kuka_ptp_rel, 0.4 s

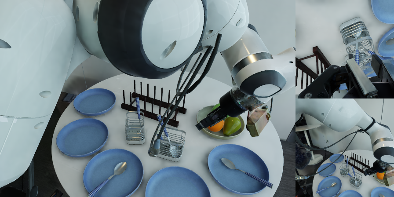R joints -23 37 -8 -93 36 108 -118, 585 -198 191, 0 55 -84, -94 29 19, 36. Camera 10 -251 710, 73 33 -60, 41 -91 0

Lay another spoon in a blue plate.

PTP_REL {A1 2.07, A2 -1.68, A3 1.66, A4 -3.05, A5 1.59, A6 1.41, A7 1.13}
GRIP(35.8)
